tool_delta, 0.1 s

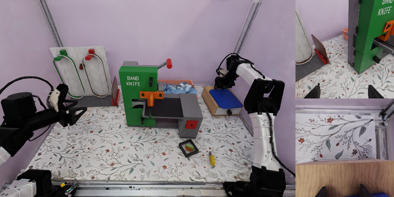R 466 548 766, -2 87 49, 100 -1 5, 44. L -286 395 427, 59 26 76, 79 1 -62, 66. Camera 647, -1 64 77, 100 1 0

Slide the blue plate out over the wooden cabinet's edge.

R468502499500487501499 L500500500500500500499
